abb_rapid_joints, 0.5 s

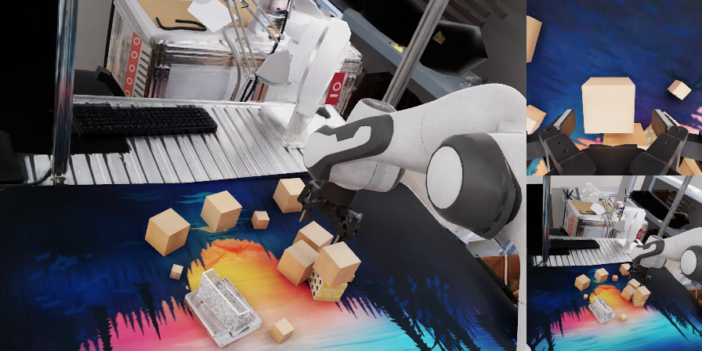R joints -9 42 -8 -95 7 135 -1, 656 -188 78, -1 0 -100, -90 -44 1, 85. Camera -23 490 822, 67 -48 -57, -38 -88 29
MoveAbsJ [-9.2,42.0,-7.8,-94.5,7.0,135.5,-1.1], vmax, fine, tool0;
g_MoveTo 84.9;

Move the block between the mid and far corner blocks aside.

MoveAbsJ [-9.8,45.8,-7.2,-92.6,7.7,137.8,-1.5], vmax, fine, tool0;
